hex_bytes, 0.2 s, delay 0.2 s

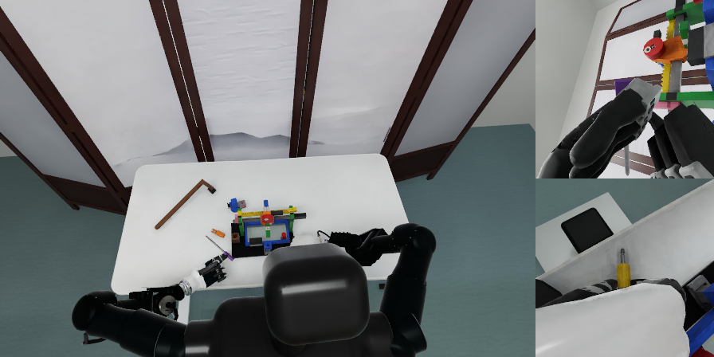R 76 1151 417, -36 83 -43, -85 -11 51, 13, tips -18 143 184, -14 176 188, -25 143 149, -46 148 144, -68 151 138. L -150 1067 417, 63 -52 58, 13 80 58, 15, tips 45 122 189, 45 178 194, 49 130 149, 69 134 140, 89 138 129. Camera 1182, -1 82 57, 100 1 0

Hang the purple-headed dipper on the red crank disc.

800801801800800800FFF80080080080080080080080080080080080080080080084981081981A6A06EAFFF800800800800800800800800800800800800800800800
